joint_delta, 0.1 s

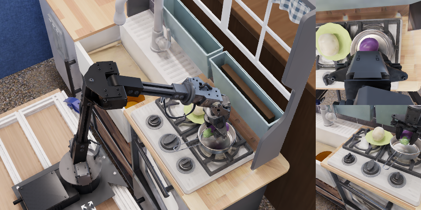R joints -15 12 16 9 52 -17, 335 -76 77, 17 7 -98, -6 -100 -8, 33. Camera -148 -586 1102, 31 51 -80, 85 -53 0

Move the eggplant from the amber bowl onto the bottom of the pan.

R496504497501507500493
